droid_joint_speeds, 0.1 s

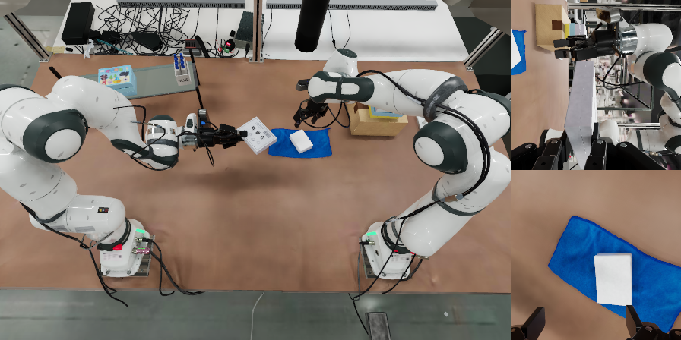R joints 45 12 -16 -123 26 130 -15, 452 -201 162, -17 23 -96, 42 -87 -28, 88. L joints -2 8 -33 -149 -123 107 71, 329 52 266, 4 -100 2, 3 2 100, 25. Camera -204 25 1159, 40 -2 -91, 1 -100 2

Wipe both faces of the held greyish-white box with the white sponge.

[0.12, 0.09, -0.02, -0.06, -0.27, 0.22, 0.29, 0.00, 0.00, 0.00, 0.00, 0.00, -0.01, 0.01, -0.01, 1.00]
